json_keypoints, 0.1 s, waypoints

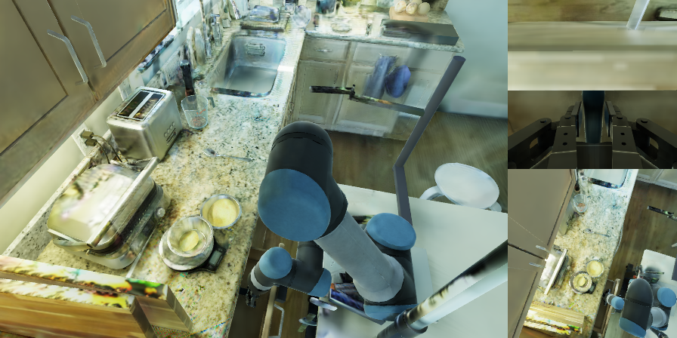R 352 134 -119, 25 0 -97, 0 100 0, 25. Camera 267 448 873, 15 -64 -75, -97 -23 0
{"arm": {"points": [321.1, 134.6, -2.5, 351.5, 112.0, -118.6, 351.6, 156.8, -118.6]}}

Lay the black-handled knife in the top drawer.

{"arm": {"points": [324.5, 134.3, -27.1, 356.8, 123.8, -142.6, 356.8, 144.0, -142.7]}}
